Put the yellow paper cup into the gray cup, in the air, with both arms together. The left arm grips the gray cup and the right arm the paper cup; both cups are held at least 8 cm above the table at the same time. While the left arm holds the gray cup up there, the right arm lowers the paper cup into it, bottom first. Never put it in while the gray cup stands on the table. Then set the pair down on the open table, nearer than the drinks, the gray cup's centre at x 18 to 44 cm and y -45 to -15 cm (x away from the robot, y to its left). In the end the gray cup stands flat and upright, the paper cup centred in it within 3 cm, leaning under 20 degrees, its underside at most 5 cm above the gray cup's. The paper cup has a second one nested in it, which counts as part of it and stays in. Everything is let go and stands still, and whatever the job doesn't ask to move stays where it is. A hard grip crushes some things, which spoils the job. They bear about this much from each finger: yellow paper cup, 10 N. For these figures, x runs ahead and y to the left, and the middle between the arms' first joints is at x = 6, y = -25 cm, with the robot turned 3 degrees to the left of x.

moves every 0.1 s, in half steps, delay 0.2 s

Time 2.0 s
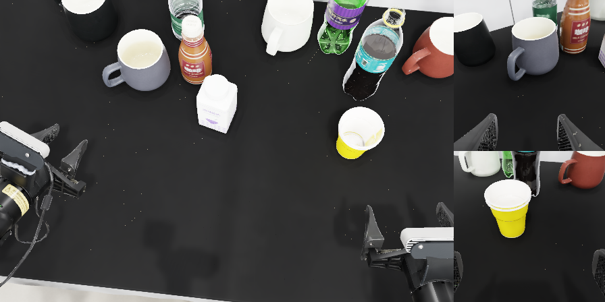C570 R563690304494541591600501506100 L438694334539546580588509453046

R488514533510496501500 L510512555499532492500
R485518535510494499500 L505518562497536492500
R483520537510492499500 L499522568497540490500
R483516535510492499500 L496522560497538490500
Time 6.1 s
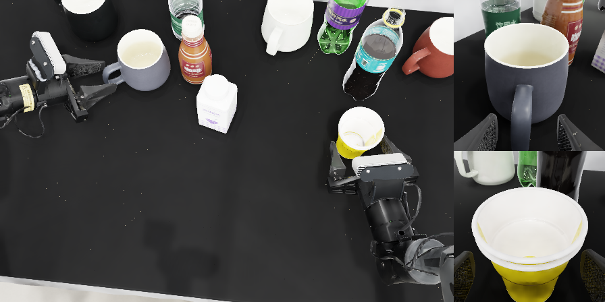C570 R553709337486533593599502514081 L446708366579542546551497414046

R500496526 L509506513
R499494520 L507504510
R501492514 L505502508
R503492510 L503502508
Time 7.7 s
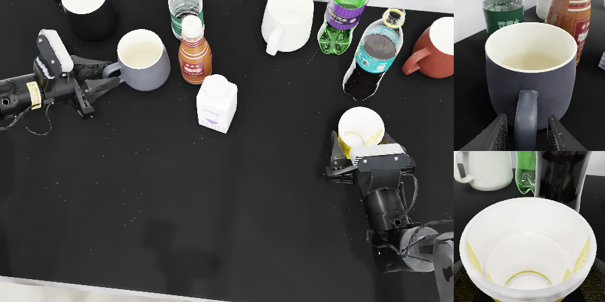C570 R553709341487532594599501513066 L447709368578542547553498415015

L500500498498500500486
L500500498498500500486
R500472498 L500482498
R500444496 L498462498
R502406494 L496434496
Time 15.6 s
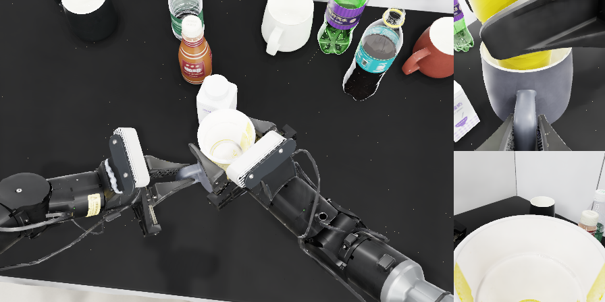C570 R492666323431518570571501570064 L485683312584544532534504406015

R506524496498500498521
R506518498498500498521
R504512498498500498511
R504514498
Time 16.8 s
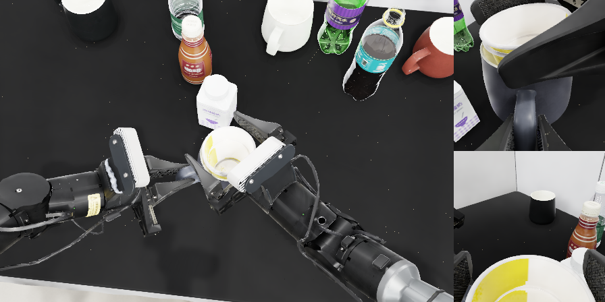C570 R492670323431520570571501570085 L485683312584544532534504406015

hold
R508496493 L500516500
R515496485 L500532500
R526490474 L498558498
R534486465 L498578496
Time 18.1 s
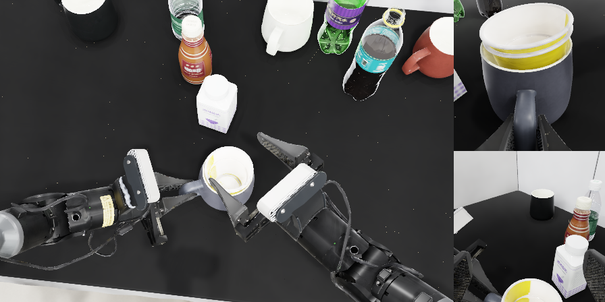C570 R501667313431519570571501570085 L484704313582547532533505406015

R515498487 L501512492499500492490
R511498491 L502506494499500492490
R511498491 L501504492499502492490
R513498489 L501506492499502492490
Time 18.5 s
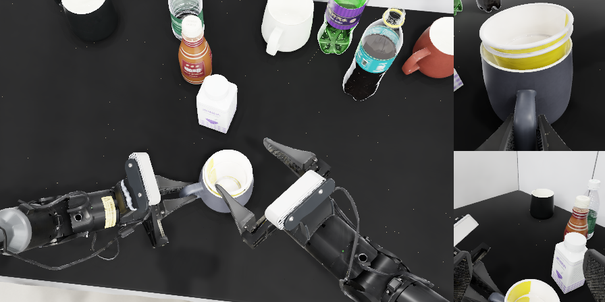C570 R503666311431519570571501570085 L484708313582547532534505406015

R515498489 L501508492500500494490
R511500491 L499506492
R508500495 L497506490
R506500500 L497506488
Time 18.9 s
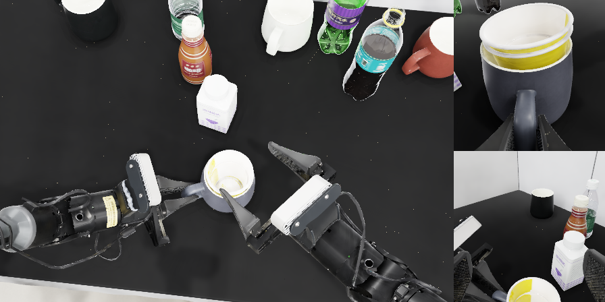C570 R504666310431519569571501571085 L485709313583545533534506406015

R504500500 L497504488
R504500500 L497504488
R504500500 L497506486
R504500500 L497504488
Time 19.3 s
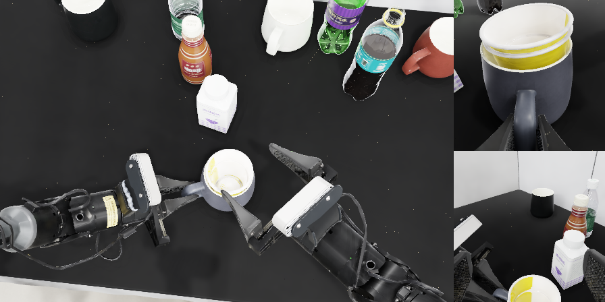C570 R505666309431519569571501571085 L485709313583545533534505406015

L499504492
L500502496
hold
hold
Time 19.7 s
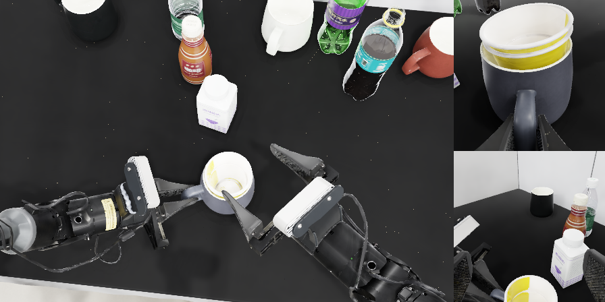C570 R505666309431519569571501570085 L485709312584544533534504406015

hold
L500502498500502500530
L500502498500502500530
L498504498498500500523
L494510500498500504505
L494510500
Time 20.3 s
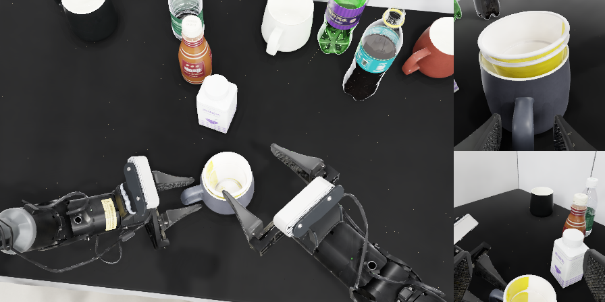C570 R505666309431519570571501570085 L485708312585542532534504406043

L496510500
L496510500
L475496494
L461482487
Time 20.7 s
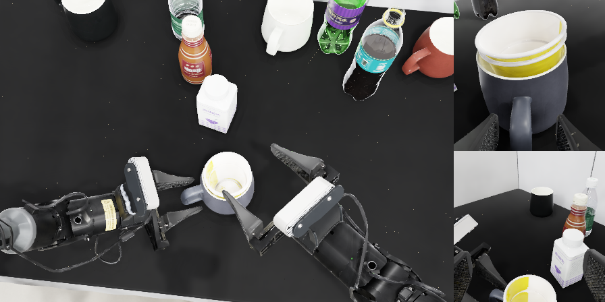C570 R505666309431519570571501570085 L485708312585543531533504406044

L455474481
L465476483
L465462485
L461448485
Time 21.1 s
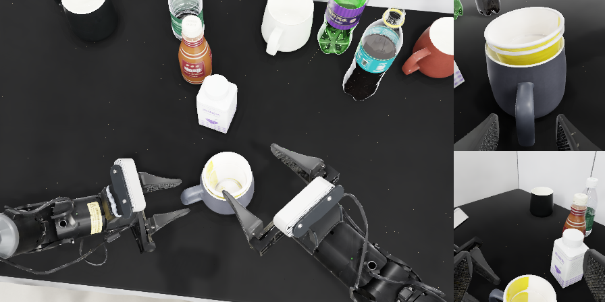C570 R505666309431519570571501570085 L479705310584544532533505406044

L471460486
L485480491
L496494496
L498496500
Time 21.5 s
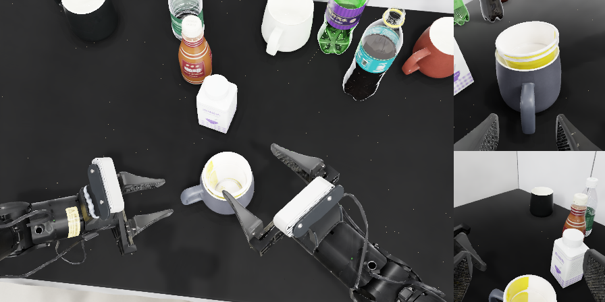C570 R505666309431519570571502570085 L474699308584544531533504406044

L498496502
L498494502
L498496500
hold
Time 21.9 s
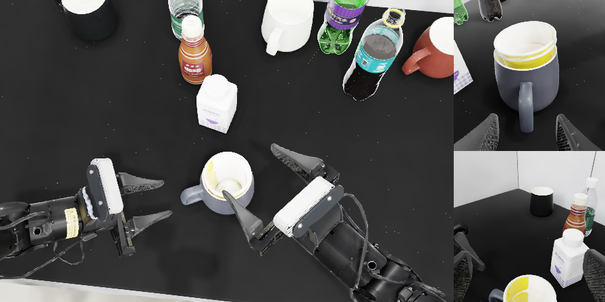C570 R505666309431519570571502570085 L474699308584544531533504406044

hold
hold
hold
hold
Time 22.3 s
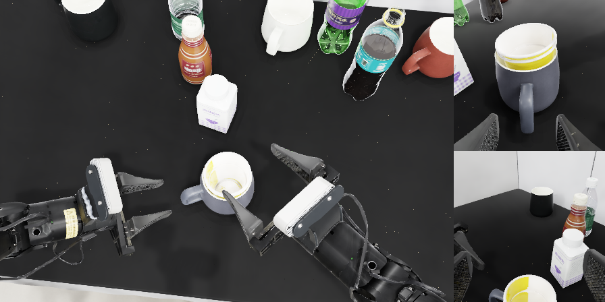C570 R505666309431519570571501570085 L474699308584543532533504406044

hold
hold
hold
hold
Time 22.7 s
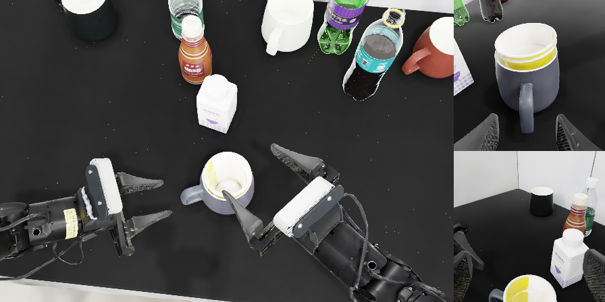C570 R505666309431519570571501570085 L474699308584543532533504406044

hold
hold
hold
hold
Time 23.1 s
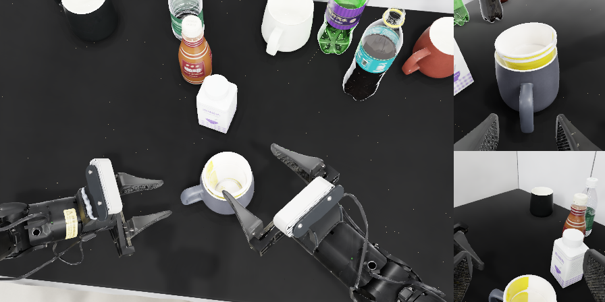C570 R505666309431519570571501570085 L474699308584543532533504406044

hold
hold
hold
hold
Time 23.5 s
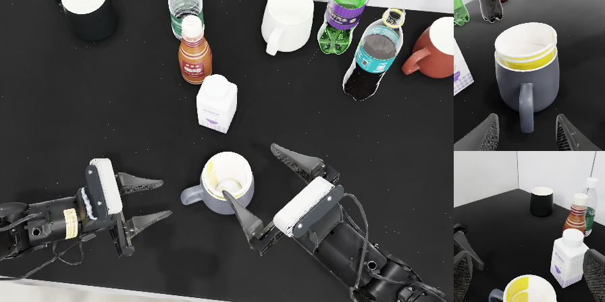C570 R505666309431519570571501570085 L474699308584543532533504406044

done
